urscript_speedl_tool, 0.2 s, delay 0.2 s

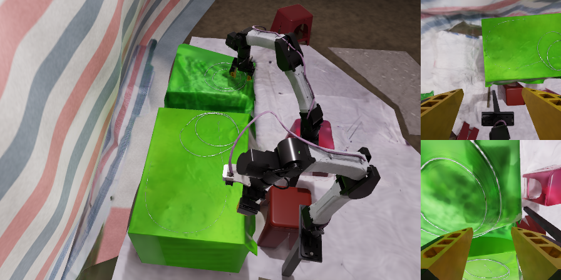R 155 1138 1261, -1 100 -1, 95 0 -31, 61. L 94 890 478, -44 89 9, 15 -3 99, 94. Camera 1192, 0 80 61, 100 0 0

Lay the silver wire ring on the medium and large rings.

speedl(in_tool([0.025, -0.004, 0.009, 0.00, 0.02, 0.05]), a=5) # right
rq_move(88) # right
speedl(in_tool([0.000, 0.000, 0.000, 0.00, 0.00, 0.00]), a=5) # left
rq_move(0) # left
